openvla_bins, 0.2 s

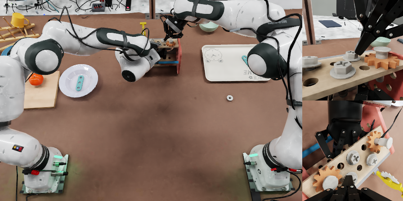R 84 -343 1151, -43 43 79, -76 -64 -7, 0. L 59 -300 1199, 47 -54 70, 88 33 -34, 39. Camera 1049, -2 -44 -90

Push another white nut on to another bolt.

127 121 122 128 128 128 0 120 139 117 126 127 130 111
